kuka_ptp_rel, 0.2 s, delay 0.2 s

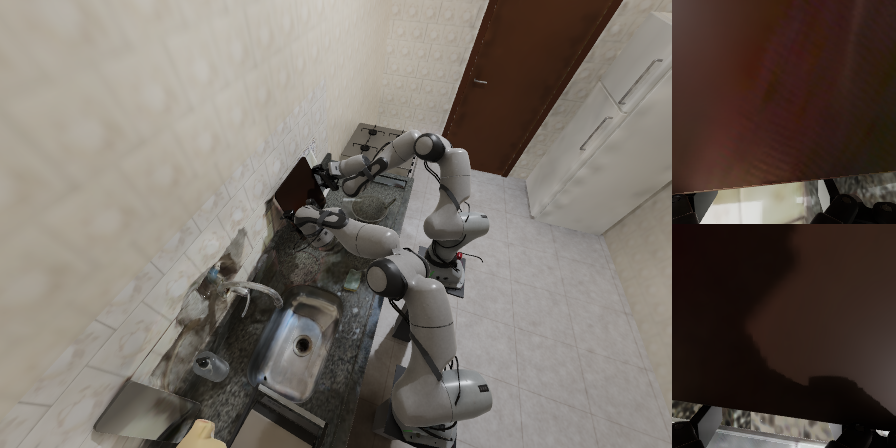R joints -65 45 45 -117 -18 198 -116, 731 -540 177, 83 4 -56, 56 2 83, 83. L joints -62 55 36 -79 48 168 -3, 729 -201 173, 83 -7 -55, -55 1 -83, 80. Camera 232 484 1150, 21 -60 -77, -94 -34 1

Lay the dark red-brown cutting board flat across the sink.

R: PTP_REL {A1 0.80, A2 -1.54, A3 -0.08, A4 -1.43, A5 0.45, A6 -0.77, A7 0.90}
R: GRIP(83.0)
L: PTP_REL {A1 0.49, A2 -1.23, A3 -1.20, A4 -1.29, A5 -0.02, A6 0.28, A7 0.69}
L: GRIP(80.2)
